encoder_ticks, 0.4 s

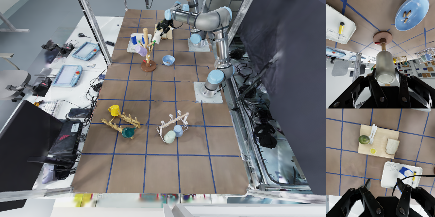R joints 60 -68 66 -88 -90 140, 633 -583 305, -1 1 -100, -17 99 1, 83. L joints -143 -124 -68 -95 148 74, 488 -105 282, 57 64 -51, -72 69 6, 62. Camera 447 1137 1015, -2 -49 -87, -100 -1 3
2732,1279,2794,1050,1026,3642,83,422,633,1276,961,3731,2886,62

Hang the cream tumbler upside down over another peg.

2732,1279,2794,1050,1026,3642,84,440,636,1233,1033,3728,2922,21
